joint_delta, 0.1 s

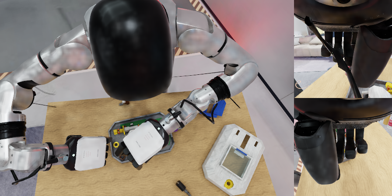R joints -76 -85 33 20 -1 -76 54, 160 -175 280, -45 -26 -86, 3 95 -31, 31, tips 5 92 209, -10 170 199, -14 78 131, -32 80 122, -51 87 115. L joints -64 63 -51 -33 49 7 -1, 220 -44 294, -20 -32 -93, -32 91 -25, 15, tips -58 -102 196, -70 -160 185, -50 -79 119, -66 -79 108, -83 -84 96. Camera 295 -6 895, -39 5 -92, 13 99 0

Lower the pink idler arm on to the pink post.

R616493390342390511404508m500500500r500500500 L489455506457466600373485i500500500r500500500l500500500
